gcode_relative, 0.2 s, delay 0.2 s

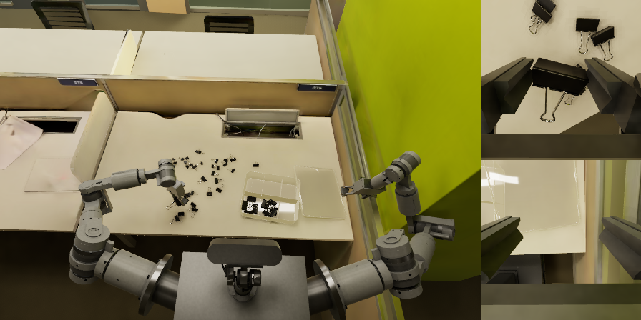R 402 -478 272, 24 3 -97, -4 -100 -4, 74. L 433 327 87, 0 1 -100, -61 -79 -1, 51. Camera -178 8 1437, 54 1 -84, 4 -100 1

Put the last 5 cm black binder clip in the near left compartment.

T2 G91 G1 X-6.7 Y-55.6 Z8.0 A-0.7 B-0.9 C4.5 S37.3
